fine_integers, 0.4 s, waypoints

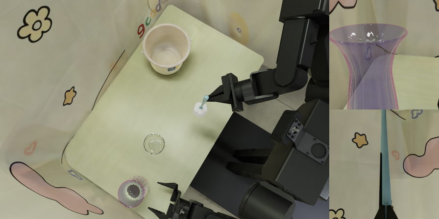R 301 18 484, 65 53 -55, -63 77 0, 1. L 266 378 176, 98 21 -1, 21 -98 -1, 99. Camera 320 226 1167, 10 -16 -98, -84 -54 0
30101,1798,48352,-7341,20493,3927,79,26574,37760,17558,-21178,-2091,-20990,9879

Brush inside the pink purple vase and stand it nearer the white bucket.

30101,1806,48354,-7346,20486,3927,0,26182,38878,18085,-20980,-2533,-20872,9996
